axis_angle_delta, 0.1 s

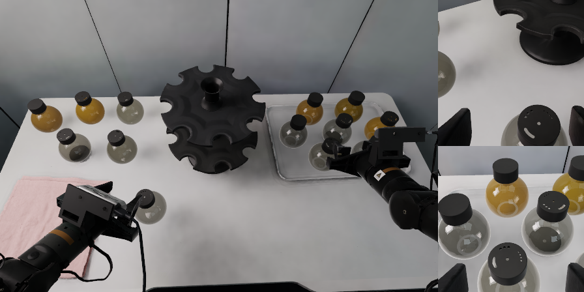R 334 -306 167, 85 0 -52, 0 -100 0, 65. L 230 197 162, 79 -37 -49, -43 -90 0, 65. Camera 1 16 687, 55 -3 -84, -3 -100 2

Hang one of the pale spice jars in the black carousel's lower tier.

right position: 0.7 0.4 -1.6; rotation: 0.07 -0.22 0.97 1.2; gripper: 6.4
left position: -0.2 -0.9 -0.9; rotation: -0.02 0.04 -1.00 1.6; gripper: 6.4
